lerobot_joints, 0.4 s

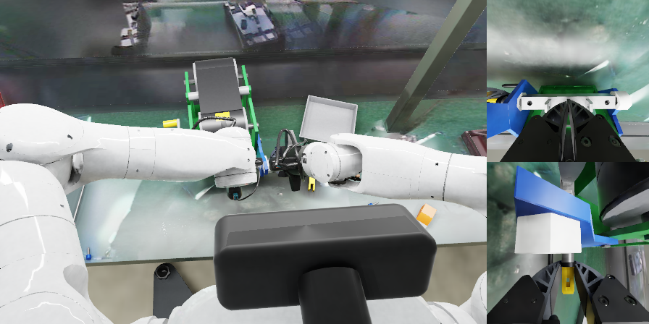R joints -30 -44 -9 -96 10 26 14, 468 -68 83, 48 41 -78, 83 8 55, 16. L joints 9 -64 26 -100 40 8 -64, 441 62 106, 44 5 -90, -10 100 1, 6. Camera 11 48 872, 50 -3 -87, -5 -100 0
{"right_j1.pos": -29.7, "right_j2.pos": -44.4, "right_j3.pos": -8.8, "right_j4.pos": -95.7, "right_j5.pos": 10.4, "right_j6.pos": 25.9, "right_j7.pos": 14.2, "right_grip.pos": 18, "left_j1.pos": 8.7, "left_j2.pos": -64.2, "left_j3.pos": 25.5, "left_j4.pos": -100.0, "left_j5.pos": 40.2, "left_j6.pos": 7.6, "left_j7.pos": -63.6, "left_grip.pos": 7}

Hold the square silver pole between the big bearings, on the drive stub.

{"right_j1.pos": -30.6, "right_j2.pos": -44.2, "right_j3.pos": -9.0, "right_j4.pos": -96.2, "right_j5.pos": 9.2, "right_j6.pos": 25.4, "right_j7.pos": 11.6, "right_grip.pos": 0, "left_j1.pos": 8.7, "left_j2.pos": -64.2, "left_j3.pos": 25.5, "left_j4.pos": -100.0, "left_j5.pos": 40.2, "left_j6.pos": 7.6, "left_j7.pos": -63.6, "left_grip.pos": 0}
